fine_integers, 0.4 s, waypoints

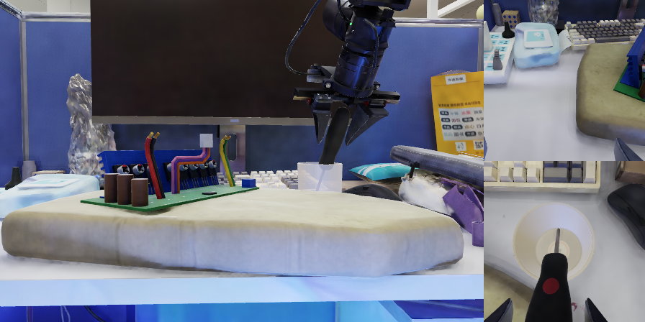R 533 -161 134, 55 12 -83, 19 -98 -1, 50. L 239 291 130, 97 -5 -23, -4 -100 4, 88. Camera -36 -10 123, 100 0 -5, 0 -100 0
53309,-16080,13448,-29222,-2763,-9010,4975,23898,29118,13034,24157,-37,19183,8780

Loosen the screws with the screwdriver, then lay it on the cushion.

54206,-15901,12917,-29162,-2770,-9222,0,23899,29119,13035,24157,-36,19183,8780
